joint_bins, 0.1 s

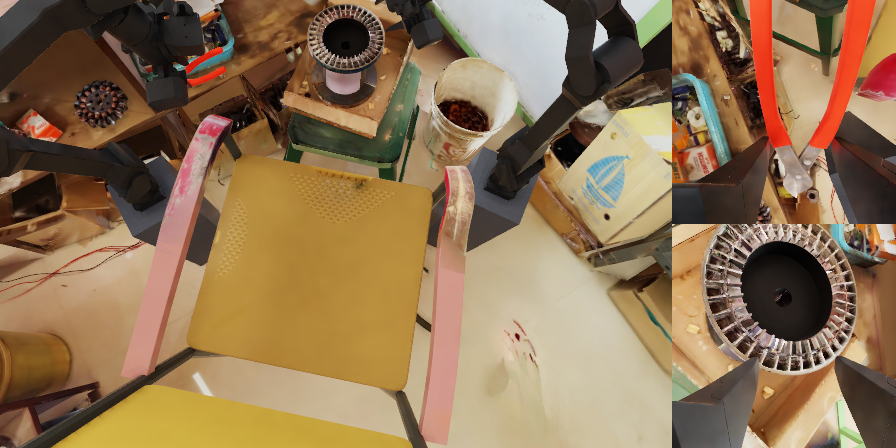R joints -27 92 83 -53 -22 -81, 286 -130 265, 15 55 -82, 83 39 41, 49. L joints 15 69 74 -82 0 39, 158 248 279, 17 -15 -97, -98 -13 -15, 36. Camera -294 -11 903, 25 -1 -97, -3 -100 0

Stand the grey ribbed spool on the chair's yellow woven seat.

126 111 104 149 128 122 146 128 128 128 128 128 128 0
